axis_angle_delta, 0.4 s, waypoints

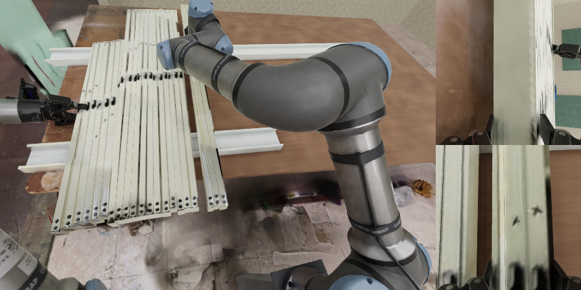R 866 -135 71, 26 -1 -97, -4 -100 -1, 60. L 701 302 56, 19 -92 -34, -1 -34 94, 52. Camera 130 -20 657, 50 -19 -84, -20 -97 10

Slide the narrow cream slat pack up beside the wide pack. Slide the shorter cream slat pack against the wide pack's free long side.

right position: 0.0 0.0 0.0; rotation: 0.26 0.92 -0.29 0.1; gripper: 7.5
left position: 0.1 -0.4 0.1; rotation: -0.21 -0.96 -0.16 0.4; gripper: 7.0
